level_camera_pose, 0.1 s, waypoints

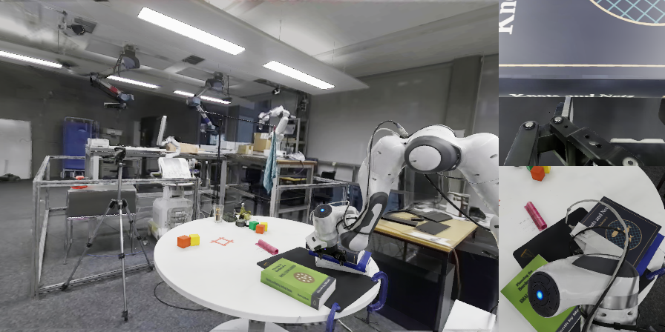R 416 488 1074, 34 80 49, 82 0 -57, 87. Camera 549, 1 7 100, 100 -8 0
R604622518534580549582500443087

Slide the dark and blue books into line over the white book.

R612623529534580550582500443088
